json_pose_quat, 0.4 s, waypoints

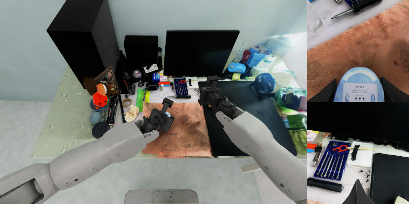R 614 -194 96, 86 17 -49, 20 -98 -1, 0. L 490 -4 45, 59 -35 -73, -51 -86 0, 58. Base. Head 0 59. Camera 159 59 724, 52 -1 -85, 0 -100 0
{"right": {"position": [0.614, -0.194, 0.096], "rotation": [0.052, -0.858, -0.084, -0.505], "gripper": 0.000}, "left": {"position": [0.490, -0.004, 0.045], "rotation": [0.099, 0.896, -0.248, 0.355], "gripper": 0.058}, "base": [0.000, 0.000, 0.000], "head": [0.000, 1.022]}

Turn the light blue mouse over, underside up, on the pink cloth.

{"right": {"position": [0.614, -0.194, 0.097]}, "left": {"position": [0.491, -0.002, 0.043], "rotation": [0.098, 0.896, -0.246, 0.358], "gripper": 0.052}, "base": [0.000, 0.000, -0.001]}
